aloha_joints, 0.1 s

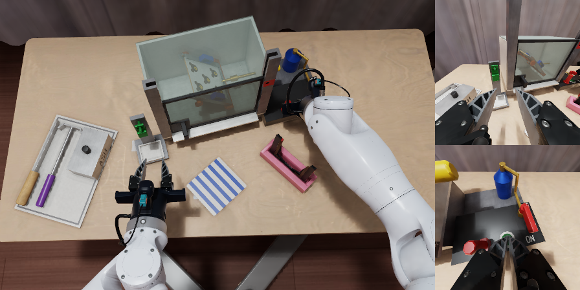R joints -43 -52 33 -72 90 42 -37, 595 -243 54, 54 -2 -84, -3 -100 0, 0. L joints 99 -51 -55 -131 -43 22 53, 417 132 166, 93 -1 -37, -1 -100 1, 35. Camera 174 7 990, 32 -2 -95, -5 -100 0
[1.732, -0.887, -0.960, -2.285, -0.747, 0.378, 0.925, 0.42, -0.758, -0.902, 0.574, -1.250, 1.563, 0.729, -0.654, 0.00]

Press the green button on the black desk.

[1.732, -0.887, -0.960, -2.285, -0.747, 0.378, 0.925, 0.43, -0.758, -0.908, 0.569, -1.237, 1.558, 0.730, -0.648, 0.00]
